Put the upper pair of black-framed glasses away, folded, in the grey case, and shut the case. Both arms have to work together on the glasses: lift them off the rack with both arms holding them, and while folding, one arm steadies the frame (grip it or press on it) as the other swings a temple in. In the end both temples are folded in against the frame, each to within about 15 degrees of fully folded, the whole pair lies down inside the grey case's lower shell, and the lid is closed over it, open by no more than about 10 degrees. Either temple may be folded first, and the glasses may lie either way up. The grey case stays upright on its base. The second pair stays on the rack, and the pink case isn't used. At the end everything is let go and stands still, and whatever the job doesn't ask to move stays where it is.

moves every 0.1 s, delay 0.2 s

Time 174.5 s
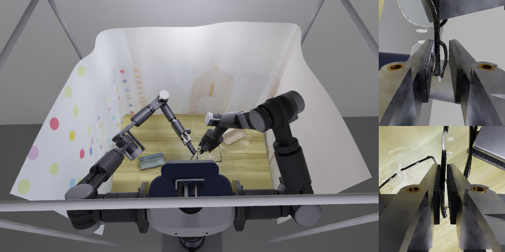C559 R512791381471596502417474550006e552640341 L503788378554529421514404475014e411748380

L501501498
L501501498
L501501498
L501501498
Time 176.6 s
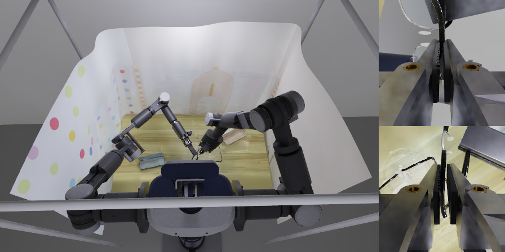C559 R512791381471596502417474549006e552640341 L504790376554529421515404475003e410750380

R502498500 L500501500
R502495500 L500502500
R503491500 L499503500
R503487500 L498505500
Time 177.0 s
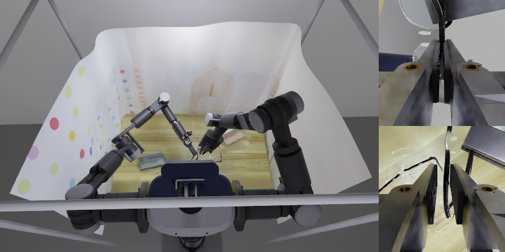C559 R513791380472596501417475549013e551640340 L504789376554529421514404475003e410750380

R504485501 L498506501
R504485502 L498507500
R504487502 L499505500
R502492501 L494508500503501503498
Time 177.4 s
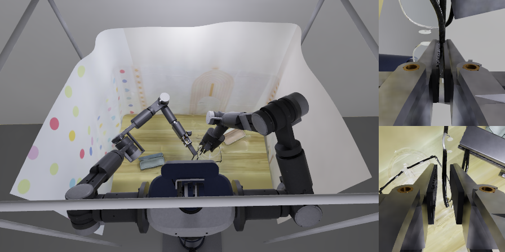C559 R514786381472596501417475549012e552637337 L504790376555528421513404475003e410751380

R500497500 L490510500506502505498
R500500499500499500500 L487510500508503506498
R500501499 L488509500507502505498
R500501498 L488509501507502505498
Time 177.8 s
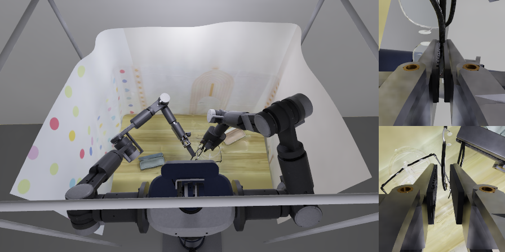C559 R515783381472596502417475549012e553635335 L501793376552535422517406469003e408751380

L487510501508503506498
R501500499499499500500 L487510500508503506498
R501500499 L489508500507502505498e494506498
L488509501507502505498e495508497
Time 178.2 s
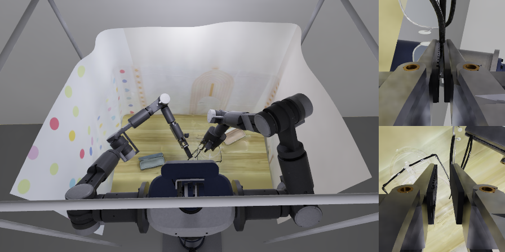C559 R516784380473596501416475549012e553635335 L497797375545547424523412459003e404750380

R500500499 L489509500508503505498
R500500498500499500500 L488509500508503506498
L489508500507503505498
L488508501507502505498e498509496
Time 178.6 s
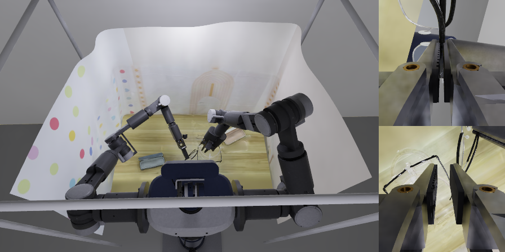C559 R516784380472596501416476549012e554636335 L492801375538559429528419448003e402751380

R500501499499499499500 L488509501508502505498e499512494
L490509499508503504498
R500500500 L490508499507503505498
R500501498 L489509500507502506498
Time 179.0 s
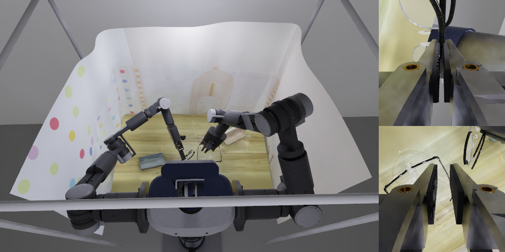C559 R516783380473596500415476548012e554636335 L487804376531570435532428438003e400753379

R500501498 L488509500508502505498e502511494
R501500498500499500500 L487509500508503505498e503515492
R501500498 L492508498506503504498
R500500498499499500500 L491508500507503505498
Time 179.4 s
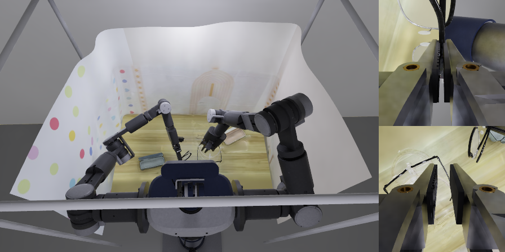C559 R516784380473596500415476547012e554636335 L482808376522579443535439429003e399755378

L488509501508502506498
R500501499e494502497 L487509500508502506498e504514492
Re494502497 L488508500507503505498e508518490
R501501500500499499500 L493508497506503504498
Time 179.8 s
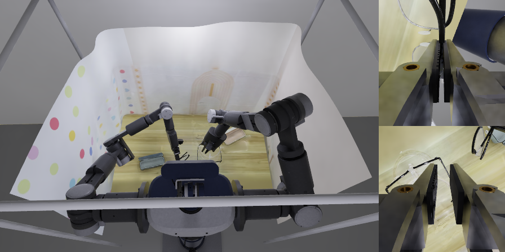C559 R516784379473596499415477547012e554636335 L477811376514586451536450422003e399757377

R500500499 L491509498507502505498
R499500498 L488509500508503505498
R500501498 L489508500507503505498e507516490
R500501499500499499500 L489509500507502505498e510520487
